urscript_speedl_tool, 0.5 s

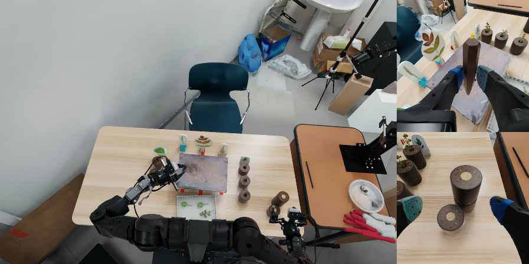R 439 1167 296, 5 43 90, 100 1 -5, 88. L -42 1049 444, 78 36 51, 50 13 -86, 17. Camera 1309, 2 85 52, 100 -2 0

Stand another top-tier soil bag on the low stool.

speedl(in_tool([0.002, 0.031, 0.003, -0.02, 0.02, 0.03]), a=5) # right
rq_move(12) # right
speedl(in_tool([0.000, 0.000, 0.000, 0.00, 0.00, 0.00]), a=5) # left
rq_move(255) # left
